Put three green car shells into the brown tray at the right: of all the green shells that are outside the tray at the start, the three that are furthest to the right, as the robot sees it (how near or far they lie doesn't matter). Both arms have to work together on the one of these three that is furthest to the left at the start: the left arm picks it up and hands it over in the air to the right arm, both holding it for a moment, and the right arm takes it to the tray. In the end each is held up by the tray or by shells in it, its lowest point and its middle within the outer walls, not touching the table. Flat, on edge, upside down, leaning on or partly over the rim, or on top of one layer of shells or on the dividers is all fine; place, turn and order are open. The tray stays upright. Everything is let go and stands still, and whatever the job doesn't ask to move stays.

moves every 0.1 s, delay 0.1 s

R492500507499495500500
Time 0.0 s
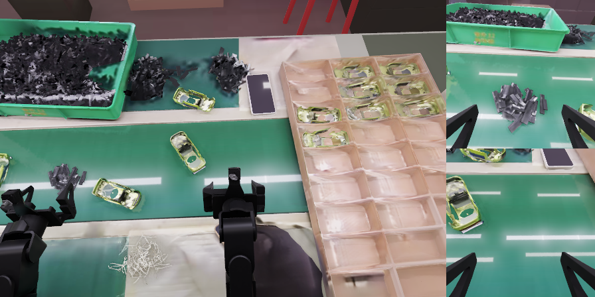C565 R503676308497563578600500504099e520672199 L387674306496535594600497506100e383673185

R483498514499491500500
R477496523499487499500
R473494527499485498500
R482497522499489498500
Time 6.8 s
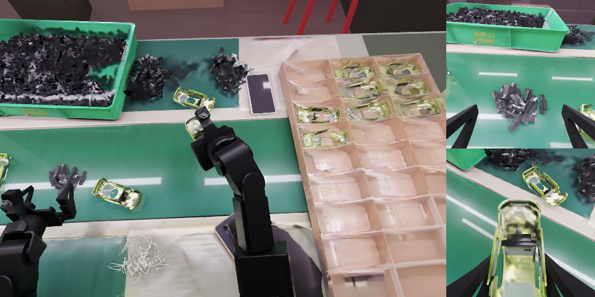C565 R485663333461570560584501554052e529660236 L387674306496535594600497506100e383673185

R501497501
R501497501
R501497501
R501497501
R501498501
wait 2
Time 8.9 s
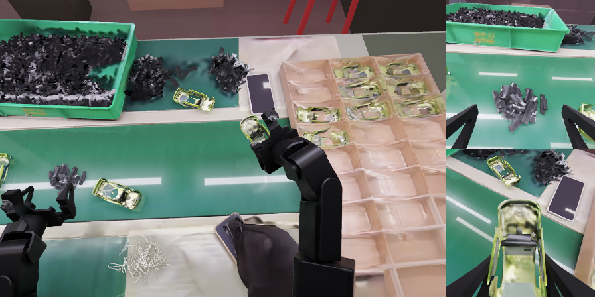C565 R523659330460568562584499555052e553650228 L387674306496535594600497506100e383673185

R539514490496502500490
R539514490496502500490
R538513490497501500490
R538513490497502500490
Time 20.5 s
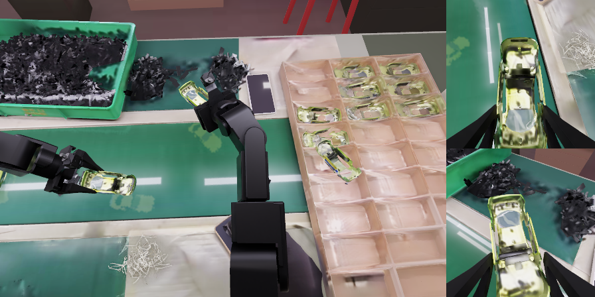C565 R485663361457561566583499555058e524648255 L422666306566574491486500401052e344600261

R507499499 L500498500
R507499499 L500498500
R507499499 L499498500
R505500499 L499498500
R502500499 L499498501
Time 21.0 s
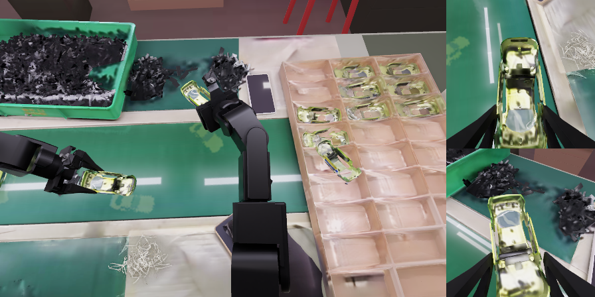C565 R487663361457561566584499555058e524648255 L421666305566574491486500401052e344600261

hold
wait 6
R509500491
R518500483499501500490
R529501477499503499490
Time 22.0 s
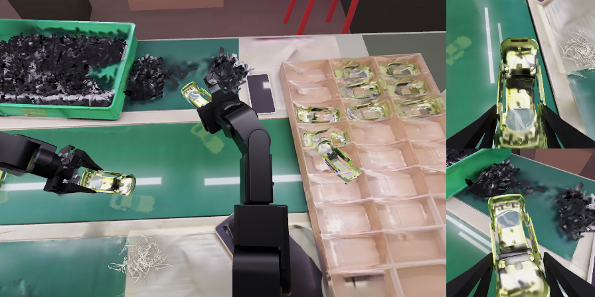C565 R490663358456562566584501555058e526650252 L421665306567574491486500401052e344600261

R531498476500503499490
R526496478501503499490
R525496478500503499490
R525496476
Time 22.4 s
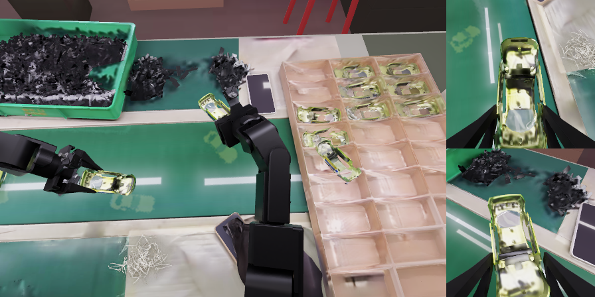C565 R500664349459563566585501552058e531654244 L421665306567574491486500401052e344600261

R526497477500502499490
R528498477500503499490
R526497477500503499490
R525498477500503498490
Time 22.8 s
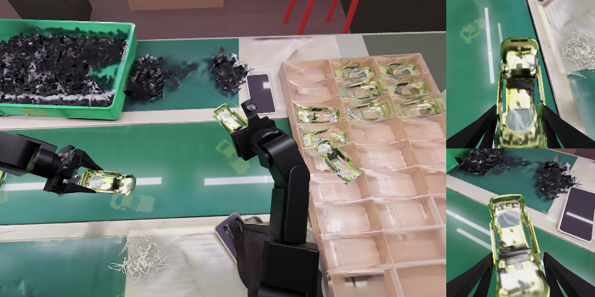C565 R511664339462564566587502549058e537657234 L421665306567574491486500401052e344600261

R526498477500503499490
R526498476500502499490
R526499477499502498490
R527498477499503499490
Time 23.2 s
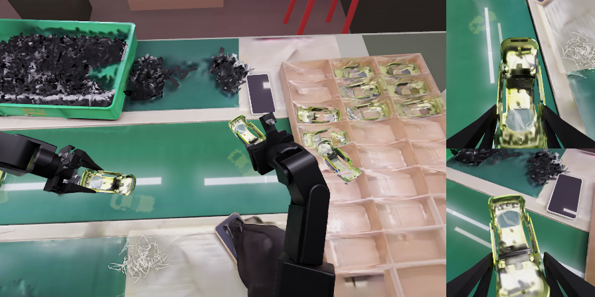C565 R522664330464566567589501546058e543658225 L421665306567574491486500401052e344600261

R527498476500503499490
R526499477499503498490
R527500476499503499490
R526498476500502499490
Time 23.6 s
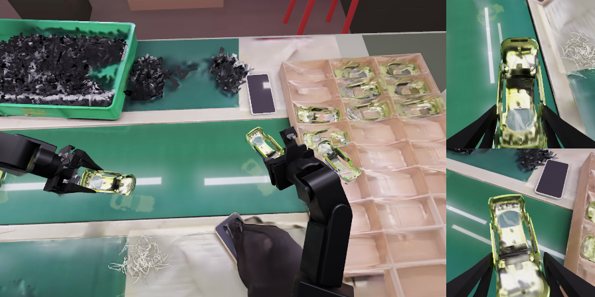C565 R532663321467566567590502543058e548658216 L421665306567574491486500401052e344600261

R527500476499502498490
R527499477499503499490
R527498476499503499490
R526500476498503498490
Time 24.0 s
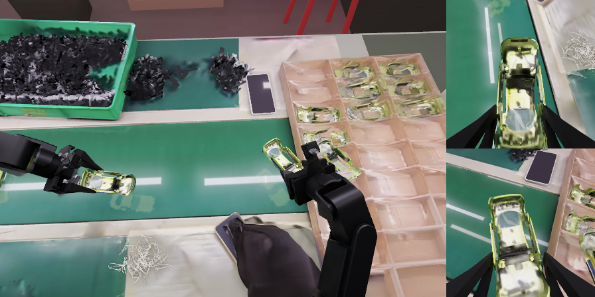C565 R541663313469567567591502541058e553656208 L421665306567574491486500401052e344600261

R527500476498503498490
R526499476
R526500476499502499490
R528500476499503499490
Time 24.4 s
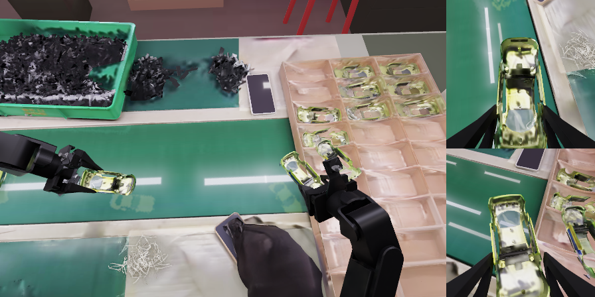C565 R553663302472569567593501538058e558653197 L421665306567574491486500401052e344600261

R528499476499503499490
R527500477498503499490e512487476
R527501477498503499490e512486477
R529502475498503499490
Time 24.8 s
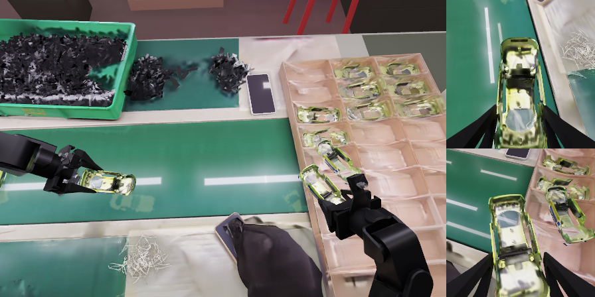C565 R563662293475570567594500535058e562649188 L421665306567574491486500401052e344600261

R528503476498504499490
R528510477498504499490
R527515477498503500490
R527518477497504500490
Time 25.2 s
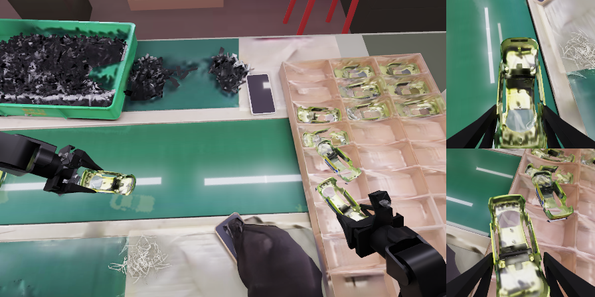C565 R571663286477571567594499533058e564646181 L421665306567574491486500401052e344600261

R520523485498504500490
R512527492
R505526495498502502490
R501524496498502503490
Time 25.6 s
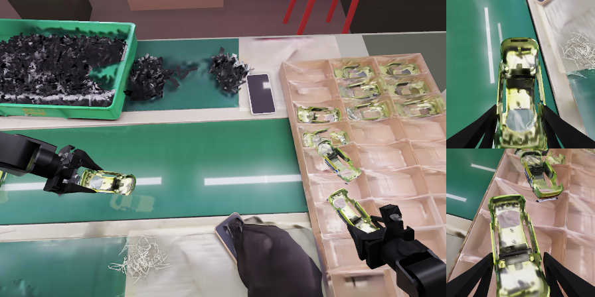C565 R579671281480572567595498531058e564645178 L421665306567574491486500401052e344600261

R499518498
R498514499
R498510500499501501514
R497508500499500501514
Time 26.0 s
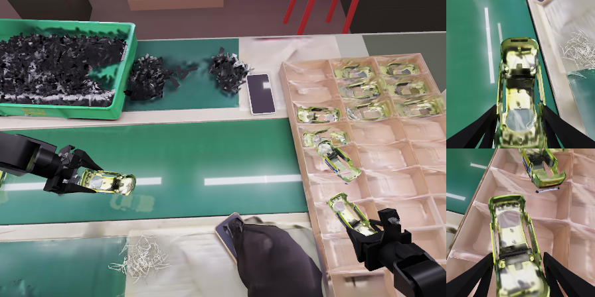C565 R579674280481572567595498530058e563646178 L421665306567574491486500401052e344600261

R497507500499500502512
R497507500
R498507501
R498506501
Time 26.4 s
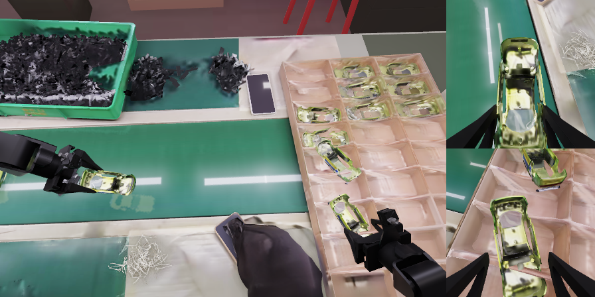C565 R579674280480572566595498530069e564646178 L421665306567574491486500401052e344600261

R498507500
R498495500
R498484500
R492473504501496500500
R488467506502492499500
R487469506501491499500
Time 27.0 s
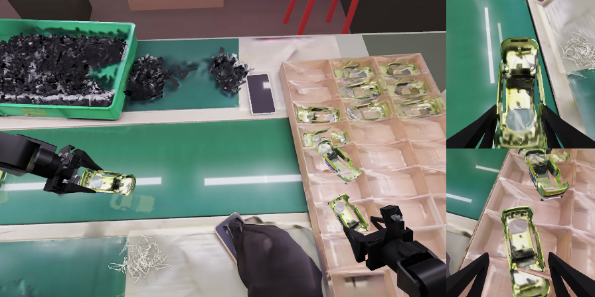C565 R576664281475571566594501534069e566644178 L421665306567574491486500401052e344600261

R477480508500489500500
R469489510500487501500
R465492512500487501500
R467492515501487501500
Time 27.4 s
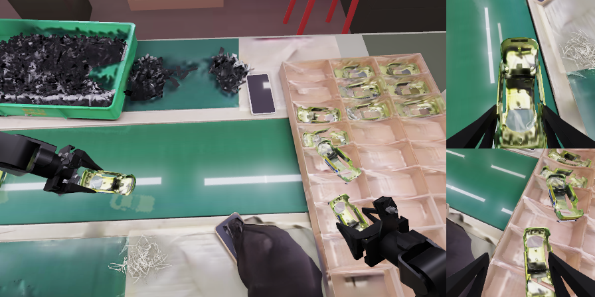C565 R565659283464571561587503549069e570639181 L421665306567574491486500401052e344600261

R465491517503487501500
R465495517502487501500
R463495516502487501508
R465495516502487501508
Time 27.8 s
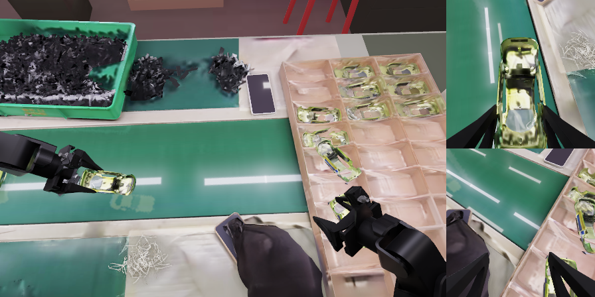C565 R551657288452568555577503564072e572639188 L421665306567574491486500401052e344600261

R465493515502487501505
R465494515501487501505 L509498500500500499490
R464494515502486501505 L518497500500500497490
R465495516502487501500 L525496499500501497490
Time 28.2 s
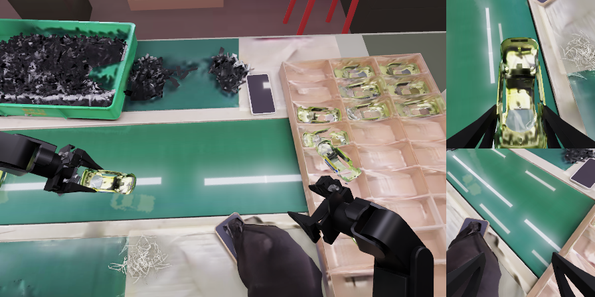C565 R536654292440566546563502578080e572638198 L422665307567574493488501401052e345600262

R466495516501488502505 L536494497499501496490
R465497516501487502505e500497532 L544493495499502495490
R466498516501487502500e499496533 L546493494499503495490
R466498516500488502505 L545493494499503495490
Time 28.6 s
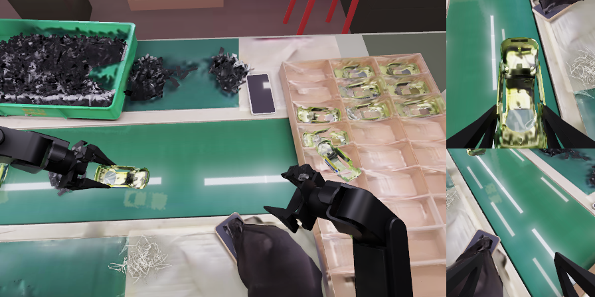C565 R522652296431564535547502588084e571638209 L434662308571570493490500401052e349601265

R466497517501488502505 L545493495499502495490
R463497517501488503500 L544493495499501495490e523514509
R461499516500488503500 L543494495499501495490e523515508
R464498515501488502500 L543494495498501493490
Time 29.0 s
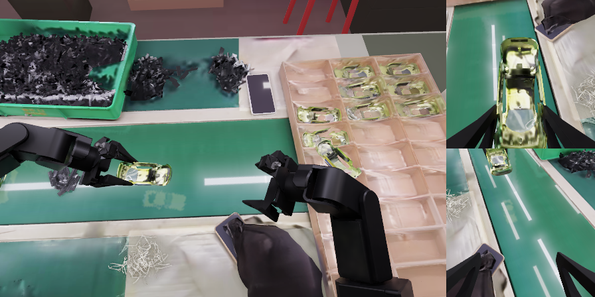C565 R509650300425562524531501595088e569637221 L449658309575566494490502401052e356603269

R469498515501490503500e491495533 L537499493498502495490
R475498513500492502500e493493527 L530499496498500496490
R483501510499494500500 L523499498498499497490
R484499510500495501500 L520501497498500497490
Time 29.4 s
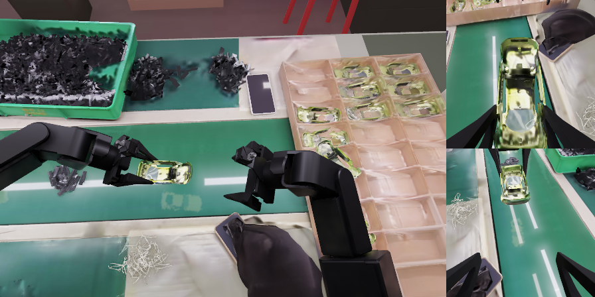C565 R500649303422560516519500598088e566636230 L458656308578562492489502401052e362605271

R483500509500496501500 L518501496498501497490
R485499508500497501500 L516502497
R488499506500497501500 L515502497
R489499506500497501500e497494513 L515501497499500498490
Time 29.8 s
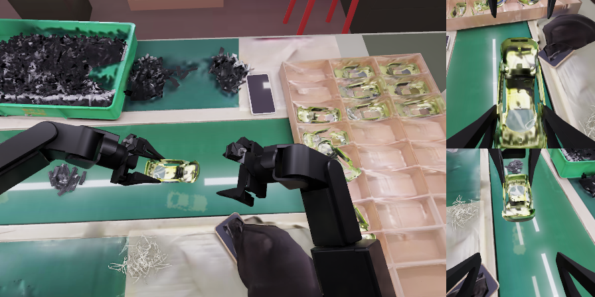C565 R496649304421560512514500599088e564635235 L462655309579561492489501401052e365606273

R492499506e499494510 L512501496
R494501506500498499500 L511501496
R494500506 L513502495499500498490
R494499507500499500500 L513501495
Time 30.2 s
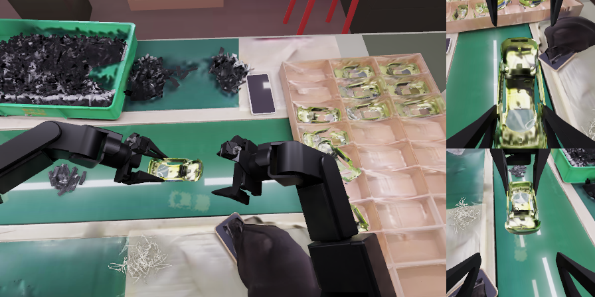C565 R493649305420559509511500599088e563634237 L465655310579560493490502400052e366606273

R494499505 L510502494
R495500505 L508503494
R496500504 L508503494
R496500504 L508503494
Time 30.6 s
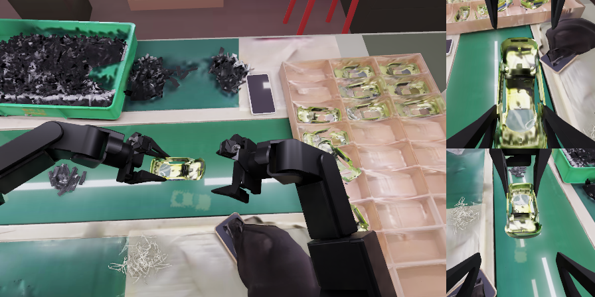C565 R493649305420559509511500599088e563634238 L465655310580560494490502400052e367606273

R495500504 L508503494
R495500504 L506502495
R495500504 L503500498
R495500504
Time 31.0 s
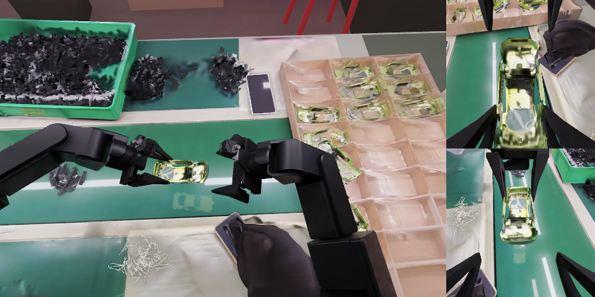C565 R493649305420559509511500599088e563634238 L467655308580559492490501401052e368608273

R495500504
R497500503
hold
hold
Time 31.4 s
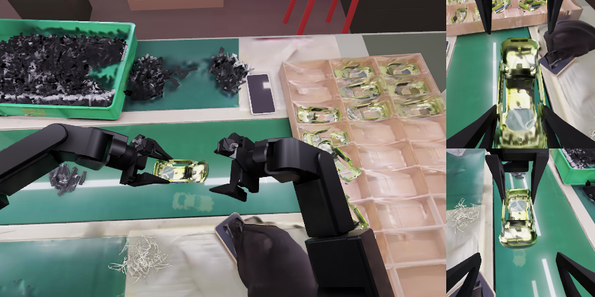C565 R492649306419558508510500599088e561634239 L467655308580559492490501401052e368608273

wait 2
R490503501
R480507501
R473506500
R476505498
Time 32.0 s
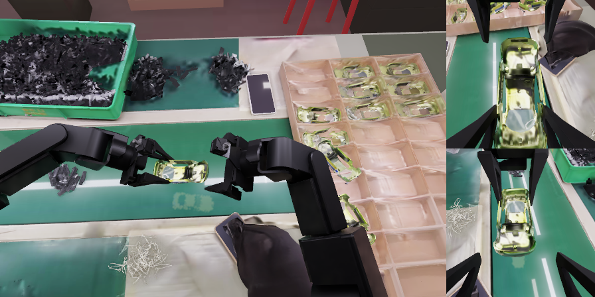C565 R486651307420559509510500599088e559636241 L467655308580559492490501401052e368608273

R483505498
R488505497
R490504497
R492504496
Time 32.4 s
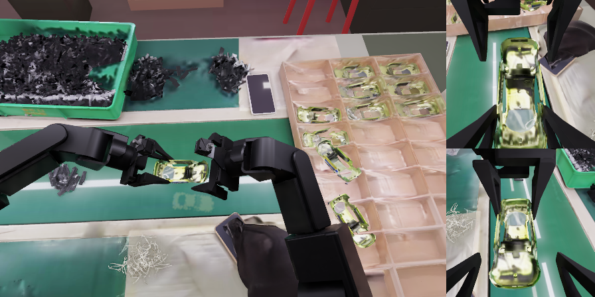C565 R481652308420559509510499599088e555639242 L467655308580559492490501401052e368608273

R492505496
R492505496
R492505496
R494504497499500501494
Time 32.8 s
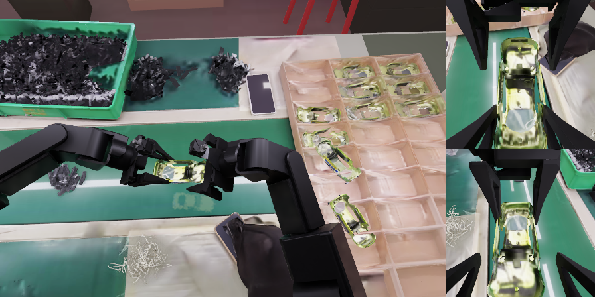C565 R478653308420560509510499599088e553641243 L467655308580559492490501401052e368608273

R495504496499500501494
R497504497499500501460
R498504496499500501460
R499503496499500500460
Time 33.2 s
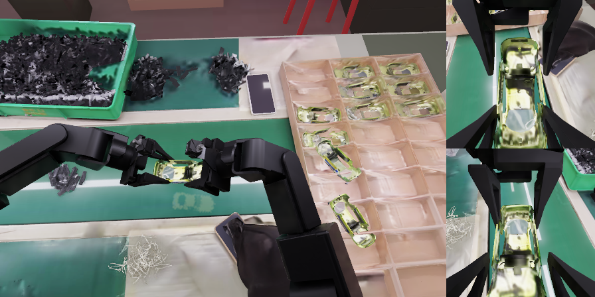C565 R477653308420559508509499600053e552641243 L467655308580559493490501400052e368608273

R500503497499500500460
R500503497499500501460
R500503497499501501460
R500502497
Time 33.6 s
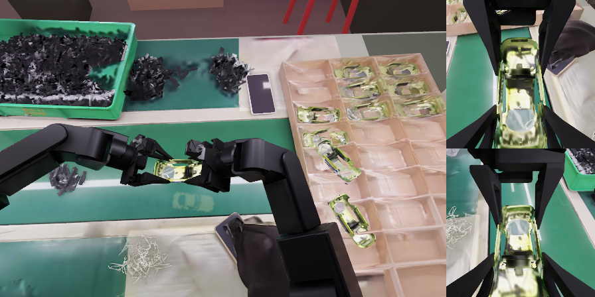C565 R477653308420559508510499600052e552641243 L467655308580559492490501401052e368608273

R500503497
R500503497
R500503497
R500504497
R500503497
R500503497
R500503497
R500503497
R500503498
R500503498
R500503498
R500503498
R500503498
R500503498
R500502498
R500502498
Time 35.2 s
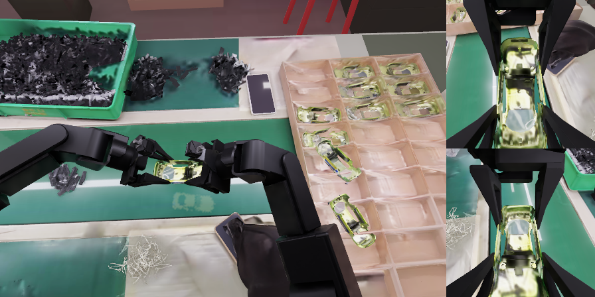C565 R477653307420559508510499599052e552642242 L467655308580559492490501401052e368608273

R500502498
R500501499
R500501499
hold
L500500501500500500535
L499500501500500500535
L500500500500500500531
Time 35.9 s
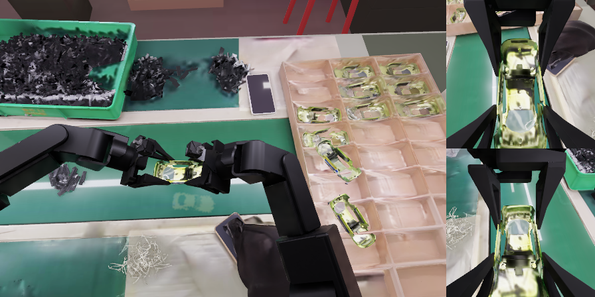C565 R477654307420559508510500599052e552642242 L468655308581559492490501401075e368608273

L499501500500500500511
R500498501
R500498501
R500498501
